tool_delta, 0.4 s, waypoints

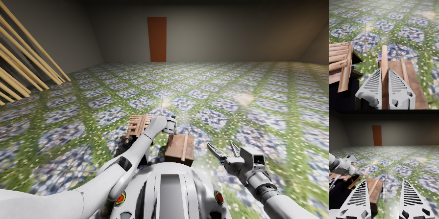R 300 453 294, 2 40 92, 100 0 -2, 119. L 73 630 547, 15 80 58, 96 1 -27, 23. Base. Camera 987, 0 59 81, 100 0 0

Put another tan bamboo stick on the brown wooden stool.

R500500500500500500499 L446556549499500502489 B500500500
